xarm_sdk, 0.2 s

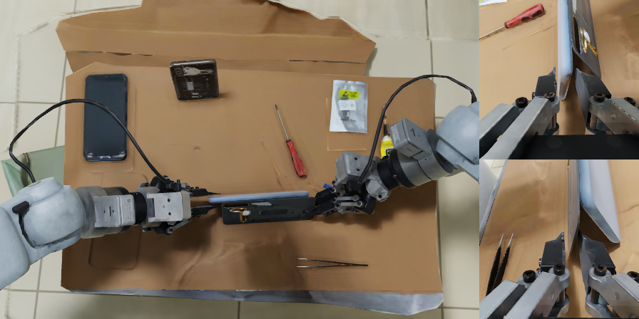R 395 -114 32, -18 77 -61, 96 1 -27, 12. L 419 43 49, 18 -77 -61, -96 0 -28, 17. Camera 121 22 1224, 30 -2 -95, -7 -100 0
right.set_servo_cartesian([395.1, -114.4, 31.6, -156.0, -48.3, 72.1])
right.set_gripper_position(106)
left.set_servo_cartesian([419.0, 42.6, 49.5, -155.4, -47.6, -108.8])
left.set_gripper_position(157)

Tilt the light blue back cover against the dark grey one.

right.set_gripper_position(145)
left.set_servo_cartesian([419.0, 42.5, 49.5, -155.2, -47.5, -108.9])
left.set_gripper_position(196)
